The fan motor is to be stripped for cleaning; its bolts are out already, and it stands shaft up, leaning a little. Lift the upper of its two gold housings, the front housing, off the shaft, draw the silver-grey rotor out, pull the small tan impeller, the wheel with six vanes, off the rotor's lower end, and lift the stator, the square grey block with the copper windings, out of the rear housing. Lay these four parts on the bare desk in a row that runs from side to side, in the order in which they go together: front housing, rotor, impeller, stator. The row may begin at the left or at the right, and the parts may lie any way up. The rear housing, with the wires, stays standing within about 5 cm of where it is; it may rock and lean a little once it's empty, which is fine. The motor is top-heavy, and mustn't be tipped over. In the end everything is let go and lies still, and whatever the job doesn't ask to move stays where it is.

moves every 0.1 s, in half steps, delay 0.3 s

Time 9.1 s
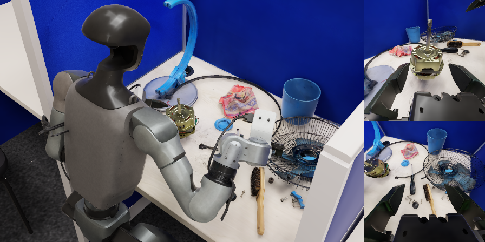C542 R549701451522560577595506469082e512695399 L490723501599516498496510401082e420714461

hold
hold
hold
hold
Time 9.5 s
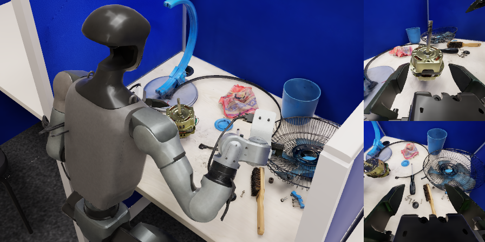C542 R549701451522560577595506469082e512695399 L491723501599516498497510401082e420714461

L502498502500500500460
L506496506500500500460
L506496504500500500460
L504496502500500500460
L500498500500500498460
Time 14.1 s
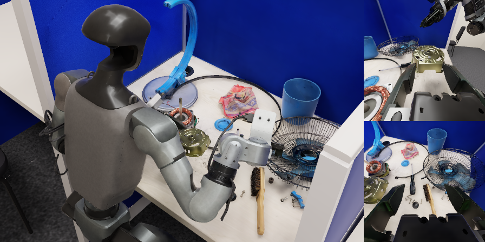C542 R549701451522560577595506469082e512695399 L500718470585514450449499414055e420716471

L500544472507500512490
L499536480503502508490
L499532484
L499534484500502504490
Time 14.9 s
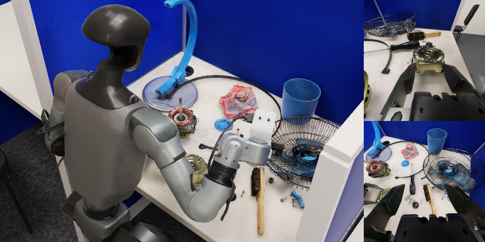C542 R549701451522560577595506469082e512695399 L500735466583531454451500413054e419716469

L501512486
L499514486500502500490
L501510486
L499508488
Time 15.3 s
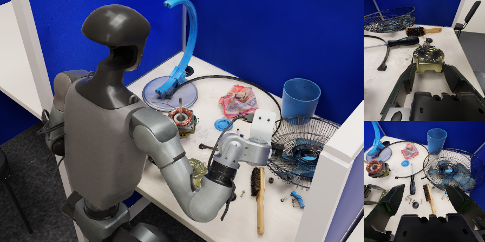C542 R549701451522560577595506469082e512695399 L500739466582532453451500413054e419716469

L499506488
L497506488
L497506488
L497504488
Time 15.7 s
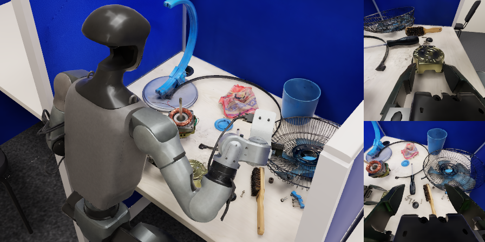C542 R549701451522560577595506469082e512695399 L500739466583531453451501413054e419716469

L497504490
L497504492
L498502496
L498502498
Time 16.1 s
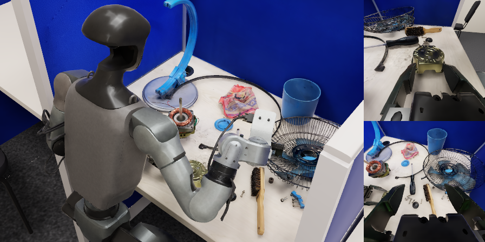C542 R549701451522560577595506469082e512695399 L501739465583531453451501413054e419716469

hold
hold
R500500500500500500460 L498502498500500502514
R500500500500500500460 L498502498500500502513
R500500500500500500473 L500498500500500500510
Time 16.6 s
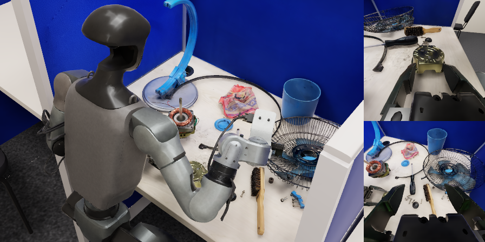C542 R549701451522560577595506469082e512695399 L500739464583531453450501413054e419716469

R500500500500500500492 L504490502
L504492502
L504494502
L502496502
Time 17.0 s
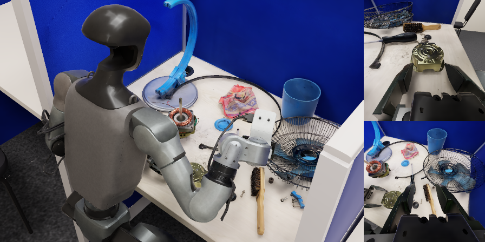C542 R549701451522560577595506469041e512695399 L500741464582534453450499413066e419716469

hold
R481508521508494497500 L498472502
R463518545514486497500 L496446506
R450520558518480495500 L492434507
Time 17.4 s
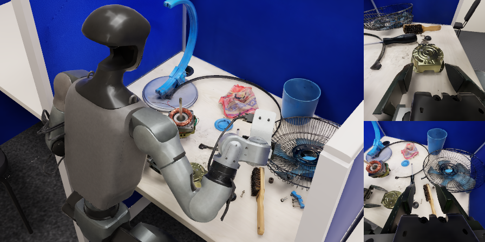C542 R549701451522560577595506469041e511696399 L500740464582533453450500413066e419716469

R450520562518478493500 L485444519500498498500
R448520564519478491500 L480452530498494494500
R448520562517480491500 L479458538495492492500
R444518560517480491500 L473462546493488488500
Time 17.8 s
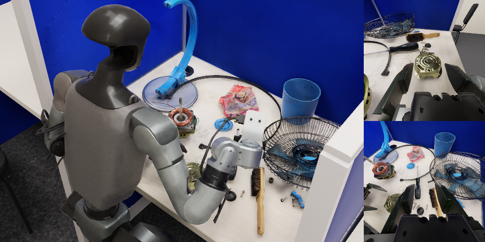C542 R542705459515552584597508477041e507702402 L499730465583531453450501413066e418715468

R442518560519478491500 L470466556493486486500
R442518560520478493500e458516505 L468470560495486484500
R438516559520476493500e462510501 L469470564495486482500
R430514559522474494500 L467470569493486482500
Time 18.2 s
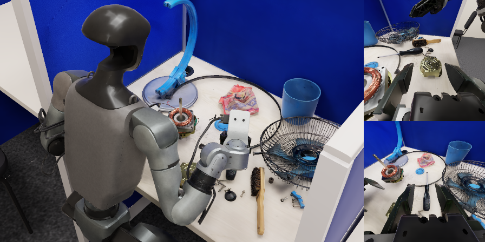C542 R532709469507541591599507489041e499708406 L495723473587524457456500410066e415714468

R432510555524474494500 L469476564493486484500
R432510553522474492500 L475480568493486484500
R429510551522474492500 L479486570493486486500
R429508547520474495500 L483488567493486486500
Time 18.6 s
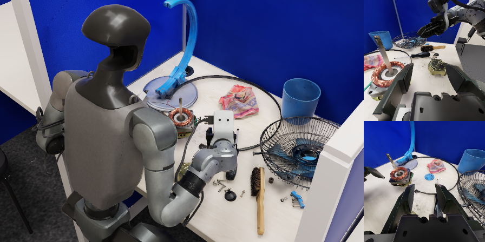C542 R523713478497530595600504502041e492710407 L490717484592512463463502407066e413713469

R448502532516482497500 L487494547495490492500
R456500527514484497500 L493498541496492494500
R460500525512486499500 L497500538496492494500
R460500525512486499500 L499502538498492494500
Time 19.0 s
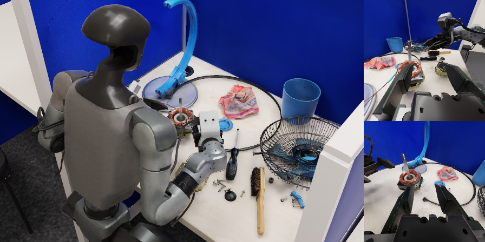C542 R513715485486521597599499515041e487711409 L487714494595502469469501405066e413714471

R464498523512488499500 L498504534498492496500
R467496520510490497500 L498502528498494496500
R473494518510490499500 L498502524498496498500
R475492516508492499500 L500502522498496498500
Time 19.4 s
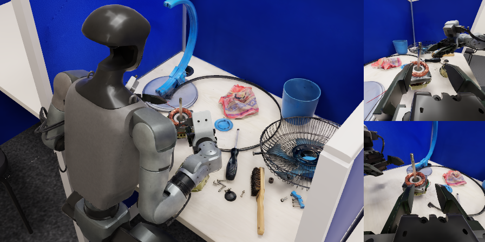C542 R508717489480517597598498520041e486712410 L487714499596498473473501404066e415715473

R477492516508492499500 L499502520498496498500
R475492516508492499500 L497502520
R477492516508492499500 L497502520498496498500
R479490514508494499500 L497502516
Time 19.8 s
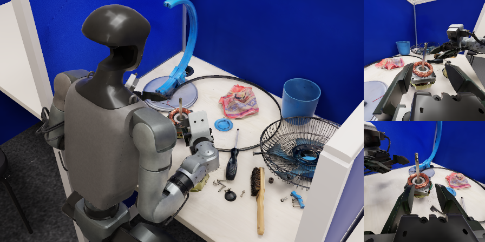C542 R506717490477515596597496523041e485712411 L488714502596496474474500403066e416715474

R485490509506494500500 L497502512
R486488507506496500500 L499502508
R488488507506496502500 L498502506
R488488507506496502500 L498502506
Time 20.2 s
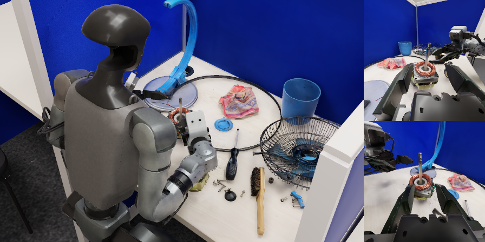C542 R504718491476513596597495525041e485712411 L487714504597495475475500403066e417715475

R488490507504496502500 L496502506
R490490505 L498502506
R492492503
R496494502
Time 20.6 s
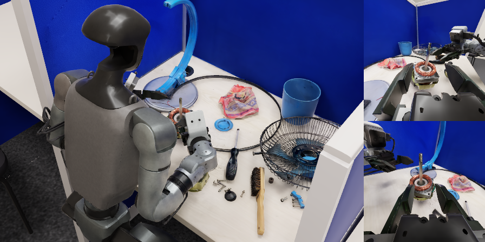C542 R504718492475513596597495526041e485712412 L487714504597495475475500403066e417715475

hold
hold
hold
hold
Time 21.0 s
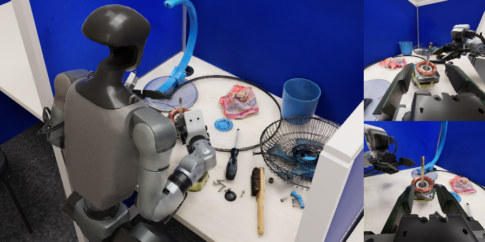C542 R503717492474511596596495527041e485712412 L487714505597495476476500403066e417715475

R491500521504500500487
R485500537506500502487
R481504541504500500493
R484508531
R488508525
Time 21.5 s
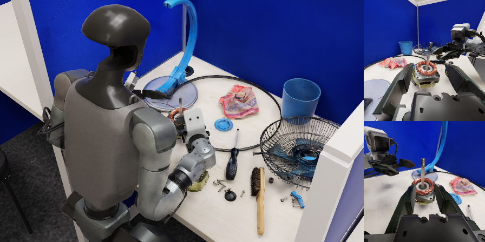C542 R501716495474508596596495527029e485713414 L487714505597495476476500403066e417715476

R492508523
R493508521
R495508518
R495508516
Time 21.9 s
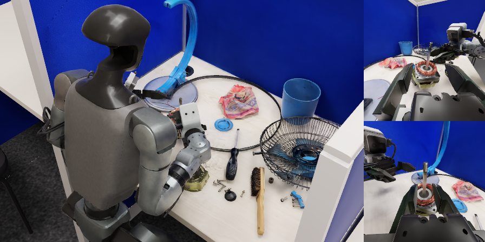C542 R499716501474508596596494527029e485714418 L487714505597495476476500403066e417715476

R497506514
R497506514
R495506514
R497506510
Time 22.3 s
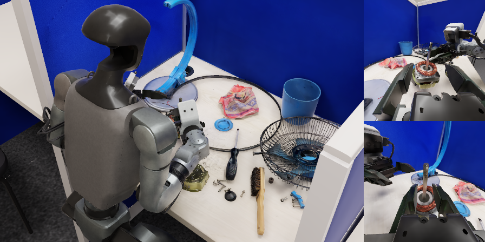C542 R498717503474508596596495527029e485714420 L487714505597495476476500403066e417715476

R498506504
R500504502
hold
hold
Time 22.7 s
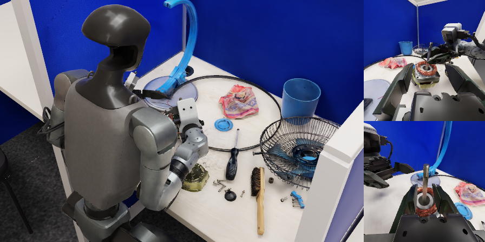C542 R498717505474508596596495527029e486714421 L487714505597495476476500403066e417715476

hold
hold
hold
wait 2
R500500500502500500472
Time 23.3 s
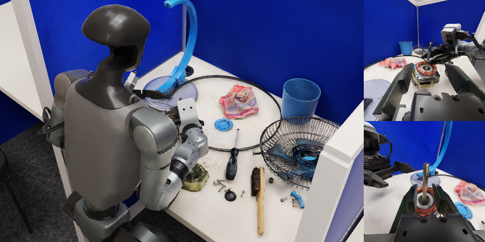C542 R498717505474509596596494527029e486714421 L487714505597495476476500403066e417715476

R498500500502500502472
R500498500502500500486
R502498500502502500493
R502498500500500500493
R502498500500500500493
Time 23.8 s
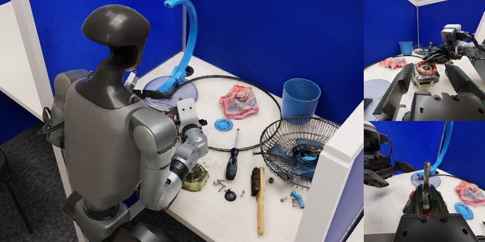C542 R498718505473509596596495527008e486714421 L487714505597495476476500403066e417715476

R500478496500492500493
R496456494500484498493
R493438492502478498493
R493432492502476498493
R496436494498476500493
R496438494494474502493
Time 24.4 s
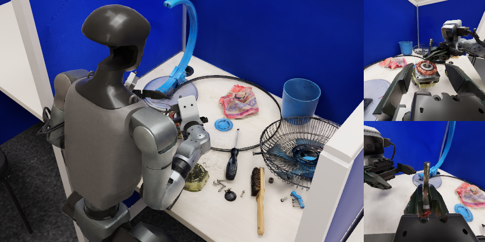C542 R497713505467510594594494534008e490714423 L487714505597495476476500403066e417715476

R498438498486474505493
R500440502478472508493
R502462502482482505493
R502488498490494505493
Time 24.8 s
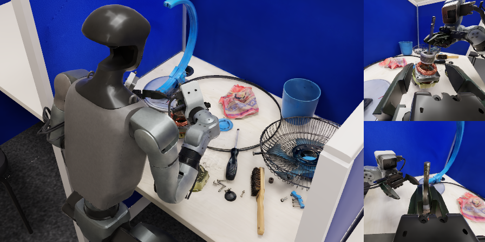C542 R497701504452513587587495549008e498713428 L487714505597495476476500403066e417715476

R502500496
R504494498
R504494500
R504494500
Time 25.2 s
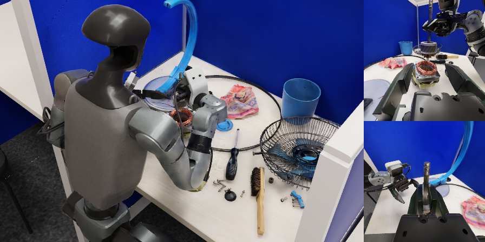C542 R496697505446518582583502555008e505710433 L487714505597495476476500403066e417715476

R502494500
R502496500
hold
hold
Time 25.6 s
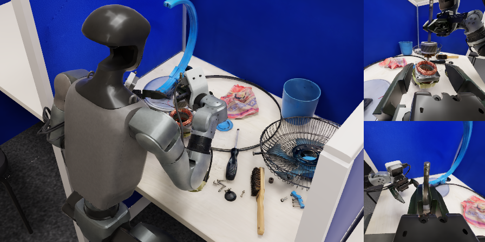C542 R497697505446518582584502555008e505710433 L487714505597495476476500403066e417715476

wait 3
R500500502500506500493 L517502489500488494491
R502500502500512500493 L535502479499476488491
R502502502498516500493 L548502476499476488495
R502506500496516500493 L547500483504482494500
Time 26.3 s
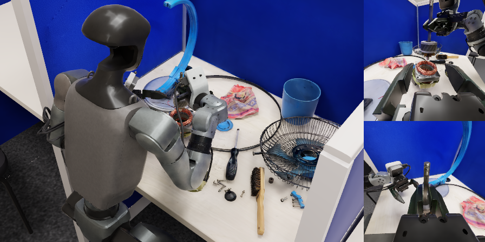C542 R497696505446517582584501555008e505710433 L488713505597493478478500403062e418716474

R500506500498514500493 L541500487502490496500
R500506500498510500493 L535502489502494498500
R500506500498508500493 L529500492500496498500
R500506500498506500493 L524500492
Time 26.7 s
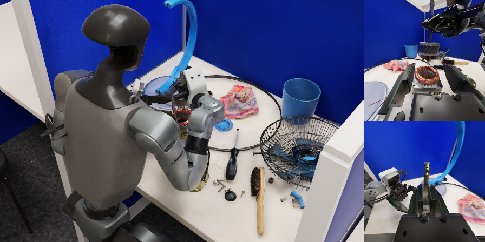C542 R497696505454517587588501547008e503711433 L495714502599488491491500400058e423717467

R500506498498506500493 L522500494500498500500
R500506498e496502496 L516500495e502502504
R500506500 L514500493
R500504500498504500493 L516500493500500498500
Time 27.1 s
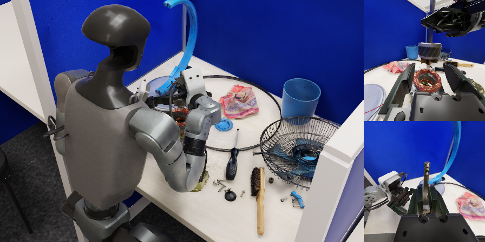C542 R497696505457517589590501544008e502711433 L499714502599486493493500400058e425717467

R502504500498506500493 L518498495
L518498495
L512500493
L508500493
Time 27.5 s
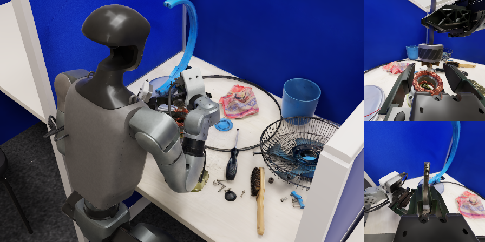C542 R498696505459518589591501542008e502712432 L501714502599486495495500400058e426717467

L506500494
L506498494
L506498494
L506498494
